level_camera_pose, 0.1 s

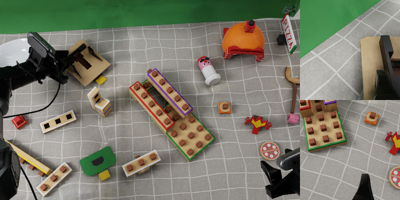R 279 760 170, -29 71 64, 91 0 41, 57. L -238 891 501, 60 50 62, 72 1 -70, 22. Camera 929, 0 92 38, 100 0 0
R570690293471571564591500541057 L440723375560550562572501430022

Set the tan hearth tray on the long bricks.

L440723375560550562572501430018
